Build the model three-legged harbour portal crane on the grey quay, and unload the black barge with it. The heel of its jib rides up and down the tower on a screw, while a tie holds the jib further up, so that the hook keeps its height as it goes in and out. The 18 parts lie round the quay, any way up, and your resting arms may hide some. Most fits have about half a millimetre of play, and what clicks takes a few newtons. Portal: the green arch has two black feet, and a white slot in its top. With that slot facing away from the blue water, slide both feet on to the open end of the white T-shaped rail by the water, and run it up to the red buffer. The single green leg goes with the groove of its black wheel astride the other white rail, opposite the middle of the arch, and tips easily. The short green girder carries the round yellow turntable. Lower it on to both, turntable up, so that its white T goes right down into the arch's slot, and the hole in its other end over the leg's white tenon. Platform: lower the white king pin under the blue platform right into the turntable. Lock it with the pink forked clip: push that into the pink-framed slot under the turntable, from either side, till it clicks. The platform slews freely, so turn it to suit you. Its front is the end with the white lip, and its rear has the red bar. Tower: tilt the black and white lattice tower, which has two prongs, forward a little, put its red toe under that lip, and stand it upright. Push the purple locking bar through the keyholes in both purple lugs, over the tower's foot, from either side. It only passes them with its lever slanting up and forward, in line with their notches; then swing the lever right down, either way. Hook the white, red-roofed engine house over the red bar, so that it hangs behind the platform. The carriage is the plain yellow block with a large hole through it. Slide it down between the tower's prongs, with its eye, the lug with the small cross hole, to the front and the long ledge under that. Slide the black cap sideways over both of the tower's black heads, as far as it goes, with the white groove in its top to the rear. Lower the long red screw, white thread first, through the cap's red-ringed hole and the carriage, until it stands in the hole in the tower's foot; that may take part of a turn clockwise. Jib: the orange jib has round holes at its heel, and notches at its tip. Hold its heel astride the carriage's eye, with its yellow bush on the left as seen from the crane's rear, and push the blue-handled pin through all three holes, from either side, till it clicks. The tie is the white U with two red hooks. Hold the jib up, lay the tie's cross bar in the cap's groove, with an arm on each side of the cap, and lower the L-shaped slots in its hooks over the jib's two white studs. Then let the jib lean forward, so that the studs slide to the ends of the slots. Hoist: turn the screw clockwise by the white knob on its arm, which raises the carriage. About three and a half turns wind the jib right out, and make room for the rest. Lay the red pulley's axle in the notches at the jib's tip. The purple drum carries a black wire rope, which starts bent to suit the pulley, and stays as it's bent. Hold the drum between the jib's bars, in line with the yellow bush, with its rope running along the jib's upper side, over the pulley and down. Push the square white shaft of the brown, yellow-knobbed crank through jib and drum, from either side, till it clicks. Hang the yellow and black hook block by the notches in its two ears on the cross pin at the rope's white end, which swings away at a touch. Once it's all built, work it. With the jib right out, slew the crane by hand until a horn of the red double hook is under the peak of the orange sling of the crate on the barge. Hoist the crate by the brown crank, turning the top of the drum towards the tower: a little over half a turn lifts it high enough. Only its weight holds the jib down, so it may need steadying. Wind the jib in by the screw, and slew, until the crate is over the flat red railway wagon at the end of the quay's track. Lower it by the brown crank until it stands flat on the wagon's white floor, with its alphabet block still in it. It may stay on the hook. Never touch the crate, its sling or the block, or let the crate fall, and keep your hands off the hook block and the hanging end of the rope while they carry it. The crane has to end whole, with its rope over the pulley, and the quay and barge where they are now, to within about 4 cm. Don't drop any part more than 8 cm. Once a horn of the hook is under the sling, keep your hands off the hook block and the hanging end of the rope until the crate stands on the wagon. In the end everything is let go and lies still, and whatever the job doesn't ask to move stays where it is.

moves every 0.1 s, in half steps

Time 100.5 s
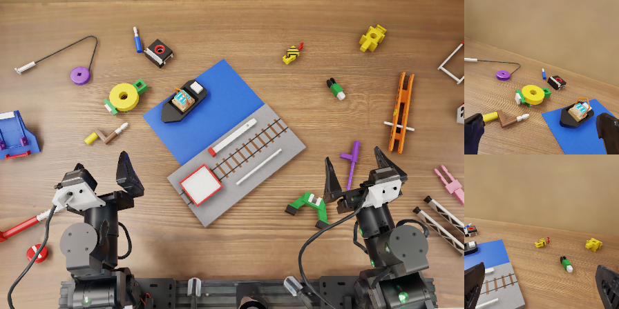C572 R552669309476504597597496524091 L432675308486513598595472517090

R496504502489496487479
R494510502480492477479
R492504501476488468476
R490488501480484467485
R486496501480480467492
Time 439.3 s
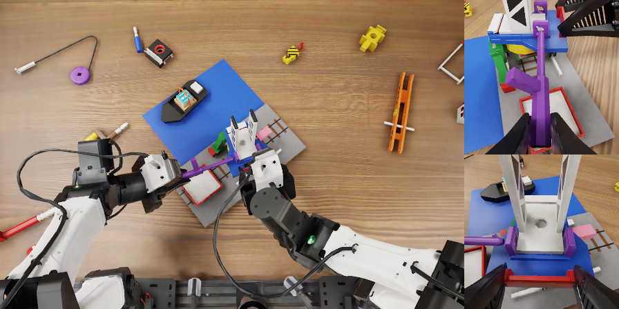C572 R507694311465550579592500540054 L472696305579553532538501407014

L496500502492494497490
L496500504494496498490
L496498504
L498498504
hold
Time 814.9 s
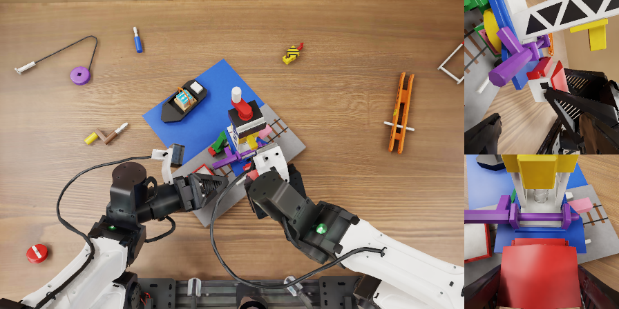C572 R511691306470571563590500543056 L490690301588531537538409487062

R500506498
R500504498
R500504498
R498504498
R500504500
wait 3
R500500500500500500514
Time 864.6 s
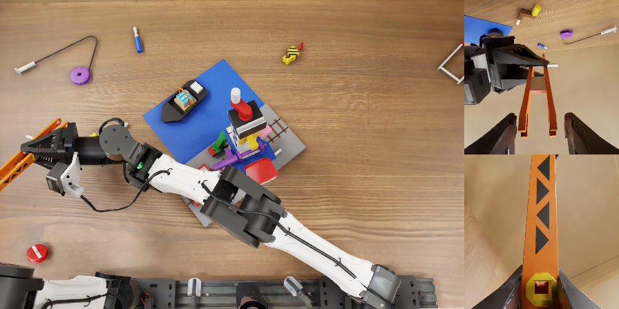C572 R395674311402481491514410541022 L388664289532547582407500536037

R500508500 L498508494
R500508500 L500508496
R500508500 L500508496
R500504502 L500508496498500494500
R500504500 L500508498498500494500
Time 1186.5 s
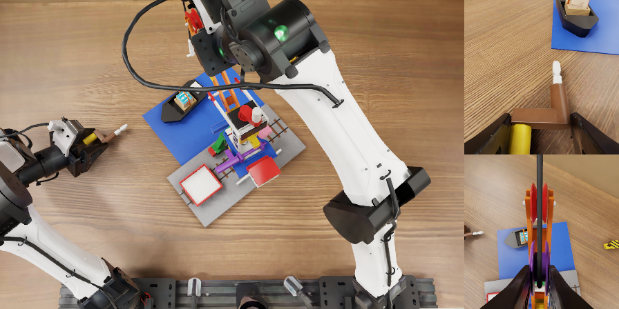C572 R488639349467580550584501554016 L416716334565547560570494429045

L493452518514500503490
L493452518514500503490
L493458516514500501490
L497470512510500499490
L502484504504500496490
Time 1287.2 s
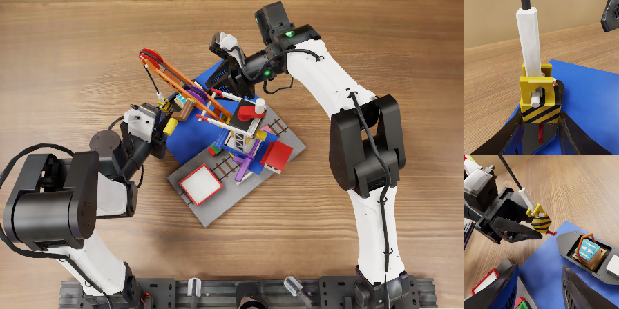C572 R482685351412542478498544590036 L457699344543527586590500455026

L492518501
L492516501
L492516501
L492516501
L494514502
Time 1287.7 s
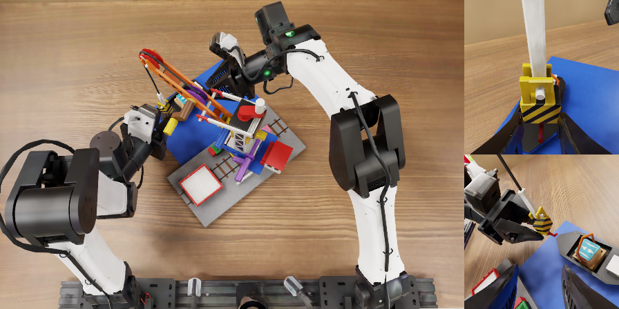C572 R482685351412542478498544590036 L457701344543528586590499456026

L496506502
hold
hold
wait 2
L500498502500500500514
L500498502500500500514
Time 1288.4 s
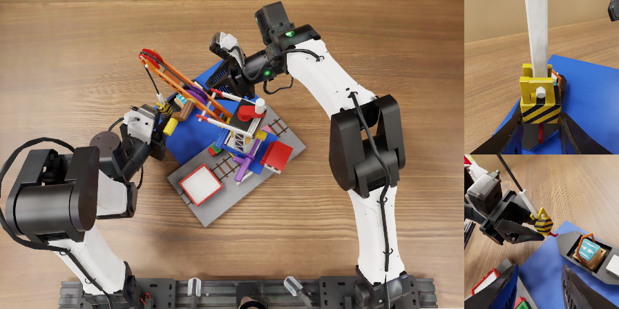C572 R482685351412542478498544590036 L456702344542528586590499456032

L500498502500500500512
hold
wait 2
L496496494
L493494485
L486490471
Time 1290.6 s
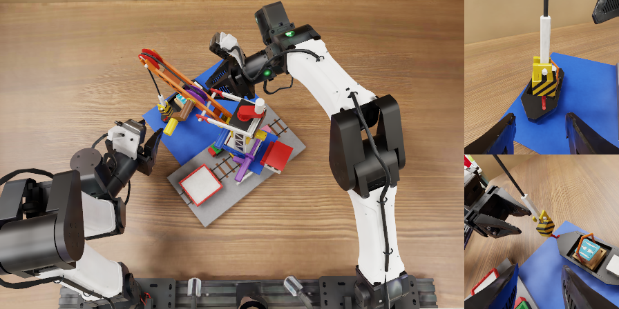C572 R482685351412542478498544590036 L451698334542528586590499456038

L503502490
L502500494
hold
hold
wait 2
R499466514511506493500 L498472504491498487500
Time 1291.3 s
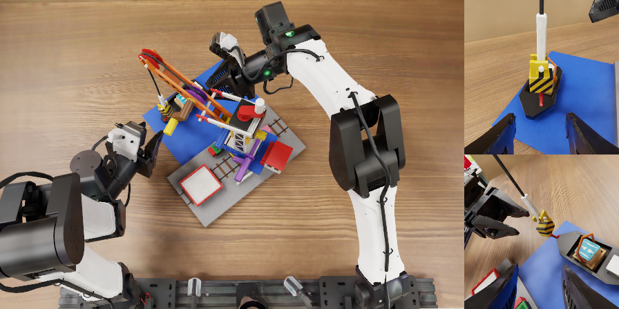C572 R482685351412542478498544590036 L451699333543530585590497456038

R498432528523512488500 L495442508484496475500
R498392532533516486500 L493394512488492467500
R500356528539516489500 L491370515493490463500
R499336508539514493500 L498364498493492463500
R497338490536510497500 L507362484495494464500
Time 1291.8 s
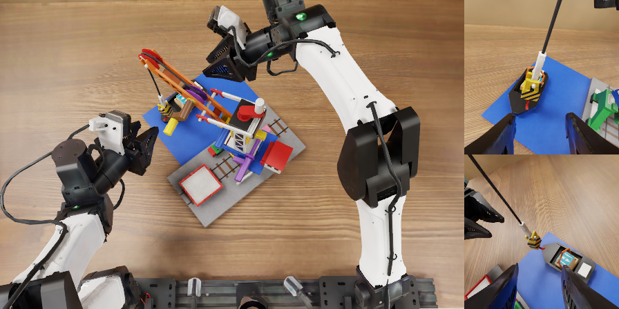C572 R483666355414550493509527596036 L451684329545536582589472463038

R498352472530506498505 L523354482510504475500
R498360466528506500505 L537350485523514484500
R497376460526508496500 L542388473515514483500
R491388453525512492500 L545428457501512482500
R489412459519512489500 L537456462495508484500
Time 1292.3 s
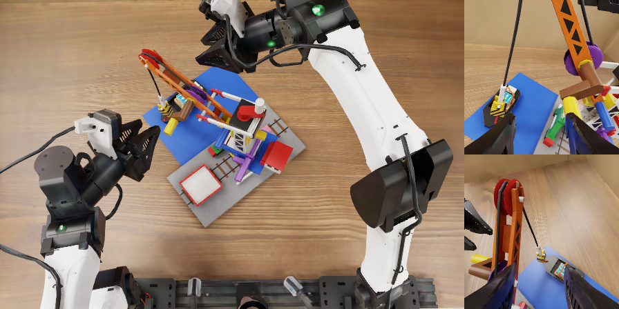C572 R482644348415553504512513598040 L457665321553527581583465458038

R480446465513518483500 L527478464487502481500
R476474472508522476500 L518500465479498480500
R479490479504522476500 L514506471481496483500
R481494483506524476500 L509504487487496489500
R487494489508526478500 L502506498490496493500
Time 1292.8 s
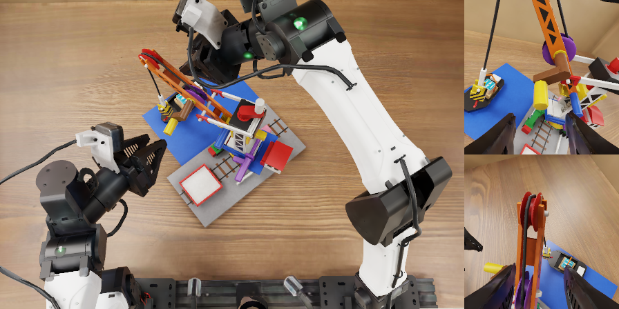C572 R476642342424564512522509597040 L461664314555528578580454460038

R487492487508526478500 L500506504494496496500
R493484489507520484500 L500506506494496498500
R499478492509520487500 L500506504494496498500
R500478494511520489500 L500506504
R497482490511518489500 L498506504
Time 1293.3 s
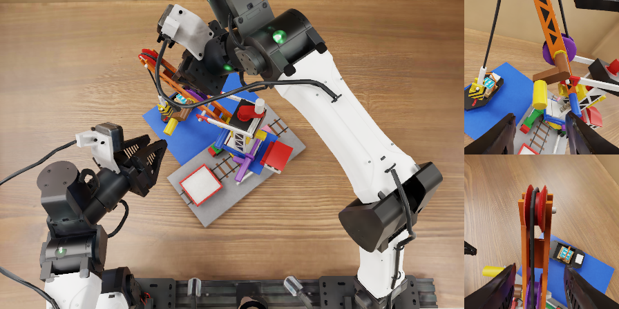C572 R473645339434572520533505594040 L461664314555528579579453462038

R497480486511518489500 L498504504
R499478484509518489500 L500504504
R503476488509516491500
R504470494510512495500
R506468500510508499500
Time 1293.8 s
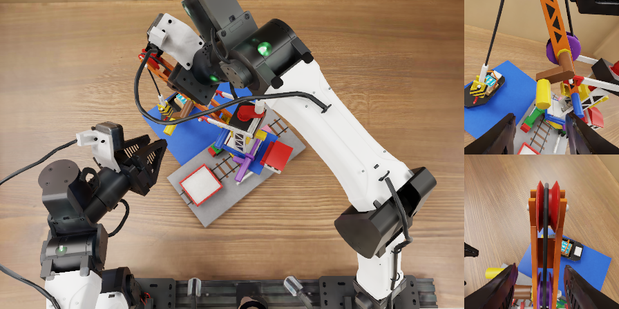C572 R472646337440576525540501592040 L460665314554530579580452463038

R506470498508506501500
R504470496508504503500
R504472496508502503500
R502474496508502503500
R500478496
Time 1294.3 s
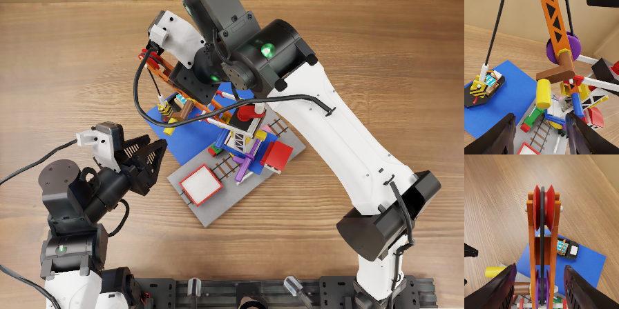C572 R473643337441576528541499591040 L460665314554530579580452464038

R500488498
hold
hold
hold
hold
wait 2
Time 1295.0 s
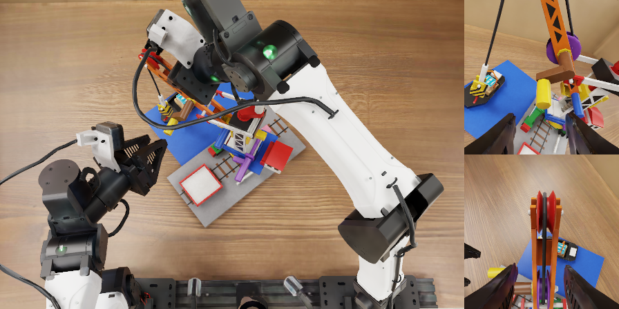C572 R473642337440575529541498591040 L460665314554530579580452464038

hold
R489516507498500500500
R483526515496500500500
R479534517494500498500
R477544516494500496500
R475552518494500496500
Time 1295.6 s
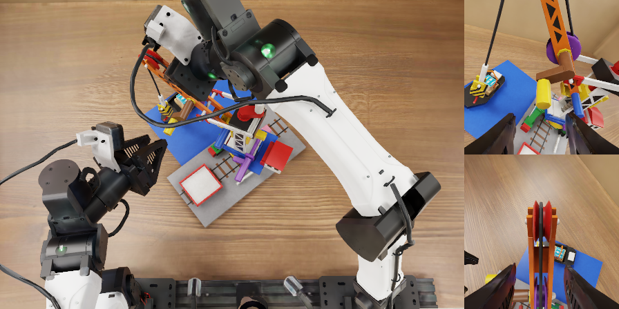C572 R471641338439573531542497591040 L460665314554530579580452464038

R477556516492500493500
R481556513491500491500
R481558513491500491500
R481552511492500493500
R481548511494500496500
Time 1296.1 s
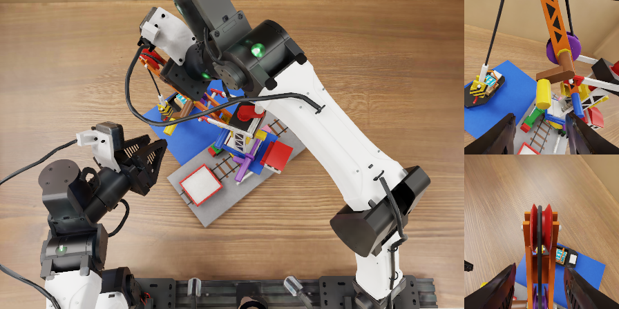C572 R469644340439573530542498591040 L460665314554530579580452463038

R479550511494500496500
R485554507491500491500
R490558505489500489500
R491556507491500491500
R492550505493500491500
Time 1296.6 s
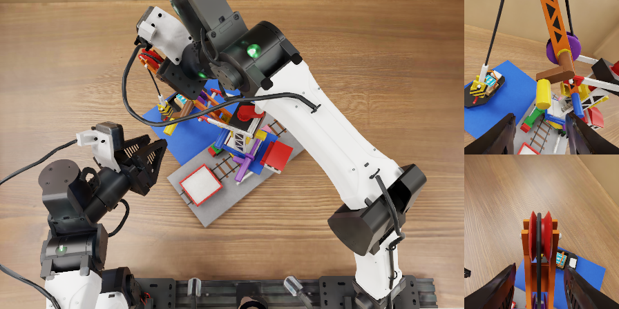C572 R467644340438573531542497591040 L460665314554530579580452463038

R494546504493500491500
R494546504493500491500
R494544504492500493500
R496534502492500493500
R498518500
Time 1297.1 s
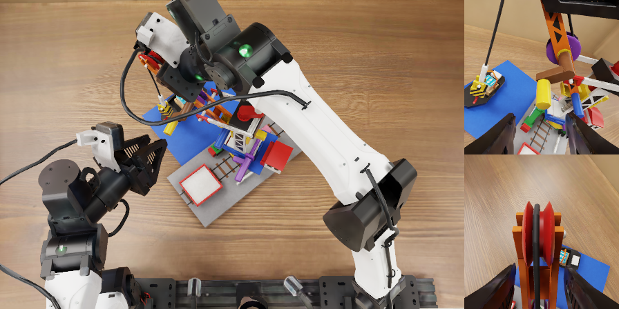C572 R467650341441576528542499591040 L460665314554530579580452463038

R500504500
R500490500
R500486500
R500486500
R500488500
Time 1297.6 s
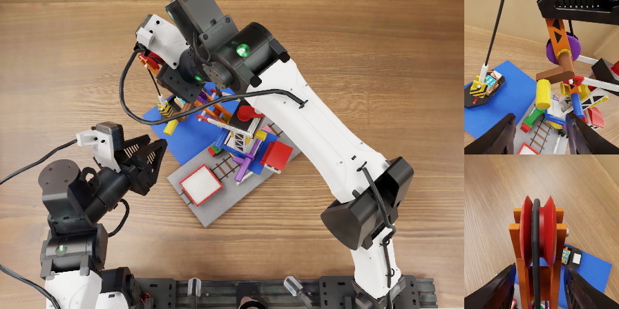C572 R467651341441576528542499591040 L460665314554530579580452463038

R500494500
hold
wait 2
R500498500502500502495
R500498500502500502495
R502500500500500500490
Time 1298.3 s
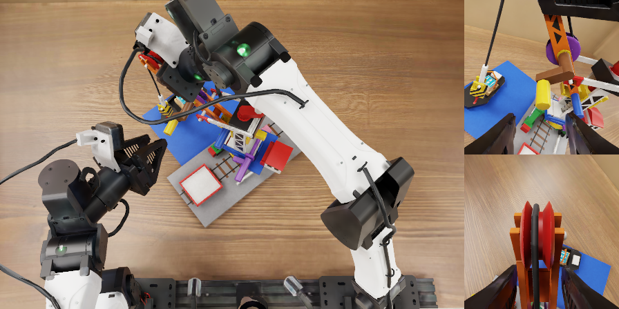C572 R466650341441576528542499591034 L460665314554530579580452463038

R502502498500500500490
R502500498500500500490
R502500498500500500490
R502500498500500500495
R504500498500500500495
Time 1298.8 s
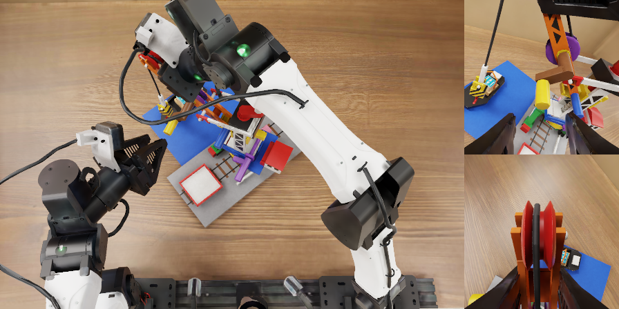C572 R466650341441575528542499591027 L460665314554530579580452463038

R502500498500500500495
R502500498500500500505
hold
hold
L513506511500502500500
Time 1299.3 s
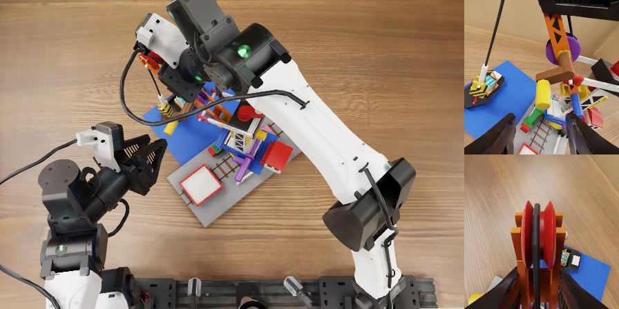C572 R466650341441575528542499591027 L461664314555529579579452462038

L523510522500504500500
L522520526
L512526525492496501500
L506522523494494502500
L503518520496492502500
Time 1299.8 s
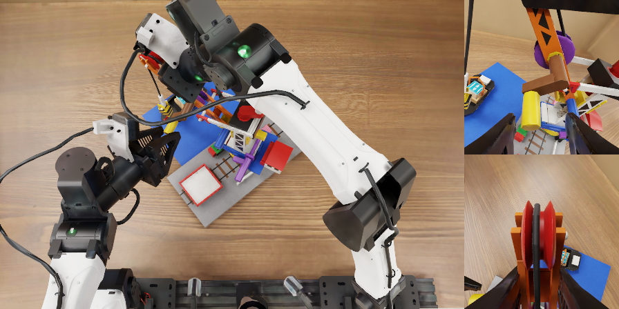C572 R466650341441575528542499591027 L467666319559529576577453458038

L499514516496492500500
L497514514496492500500
L499512514496492500500
L501514514496492500500
L501514516496492500500
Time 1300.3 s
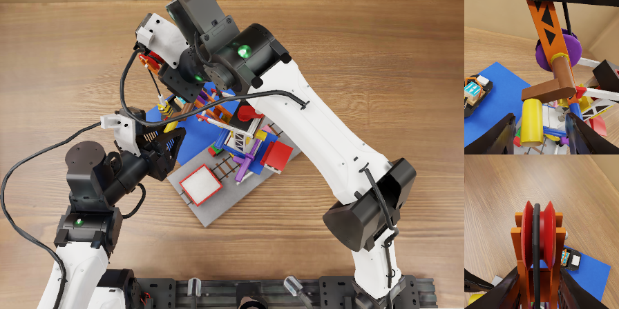C572 R466650341441575528542499591027 L469668322559529575577452458038

L495512512496492500500
L491512507496492500500
L492508505498494500500
L492508503498494502500
L492510501496494502500
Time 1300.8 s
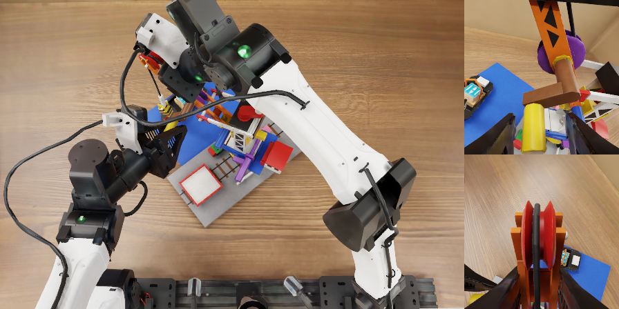C572 R466650341441575528542499591027 L469668323558530576578452459038

L492508501496494502500
L494508502496496500500
L496506500
L498504500
L498504500
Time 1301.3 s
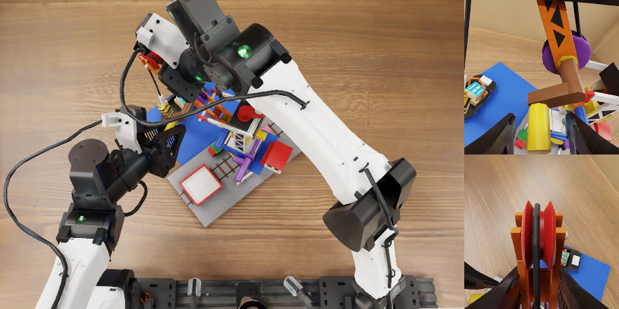C572 R466650341441575528542499591027 L468668323557530577579452461038

L498504500
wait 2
L500502500500500500495
L500502498500500500495
L500502498500500500495
L500502500500500500495
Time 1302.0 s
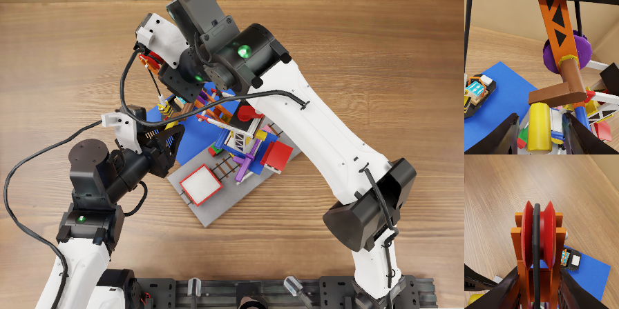C572 R466650341441575528542499591027 L468669323557531577579452461032

L500502500500500500495
L500502498500500500495
L500502498500500500495
L500502500500500500495
L500502500500500500495
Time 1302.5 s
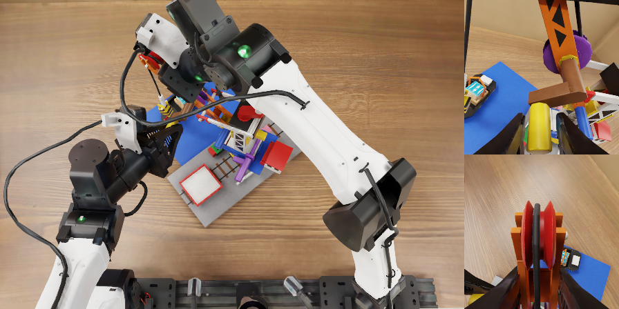C572 R466650341441575528542499591027 L468669323557531577579452461022

L500502498500500500495
L500502498500500500495
L500502500500500500495
L500502498500500500495
L500502498500500500495
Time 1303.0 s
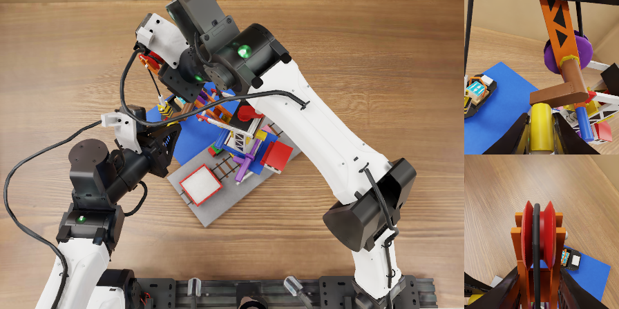C572 R466650341441575528542499591027 L468669323556531577579452462016

L500502498500500500495
L500502498500500500495
L500502498500500500508
hold
hold
